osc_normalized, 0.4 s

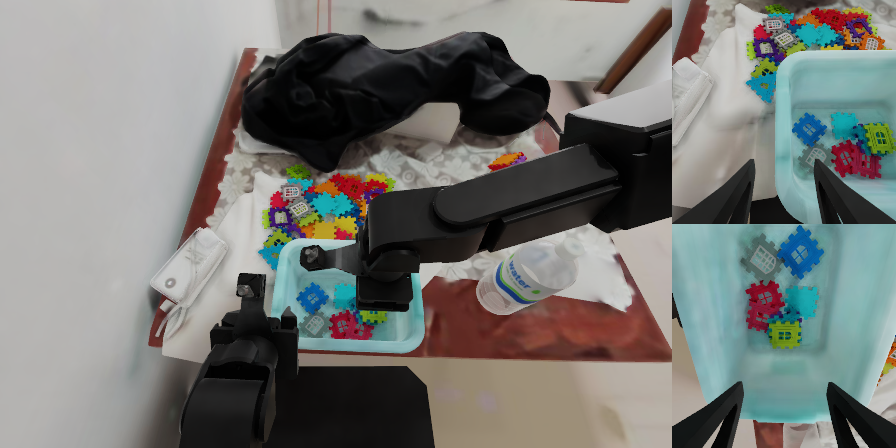R 362 -40 167, -1 1 -100, 100 -3 -1, 64. L 319 115 161, 70 -3 -71, -4 -100 0, 45. Base. Camera 216 25 609, 50 -1 -87, 0 -100 1

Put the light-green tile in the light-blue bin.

done
